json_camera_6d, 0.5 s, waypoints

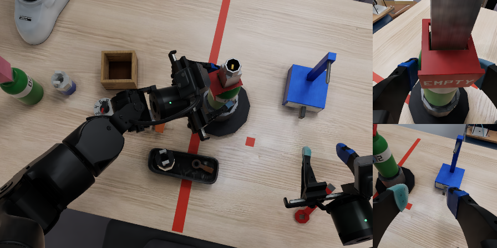R 218 43 613, -13 -77 63, 99 -14 3, 47. L 69 -69 696, 87 -25 42, 35 92 -17, 54. Camera 821, 0 -19 -98
{"right": {"position": [0.218, 0.043, 0.613], "rotation": [-0.064, -0.625, -0.778, 0.989, -0.141, 0.032], "gripper": 0.047}, "left": {"position": [0.069, -0.069, 0.696], "rotation": [0.339, -0.296, -0.893, 0.347, 0.922, -0.174], "gripper": 0.054}}

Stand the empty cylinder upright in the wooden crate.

{"right": {"position": [0.218, 0.043, 0.613], "rotation": [-0.063, -0.624, -0.779, 0.990, -0.140, 0.033], "gripper": 0.047}, "left": {"position": [0.071, -0.069, 0.685], "rotation": [0.304, -0.279, -0.911, 0.332, 0.927, -0.173], "gripper": 0.013}}
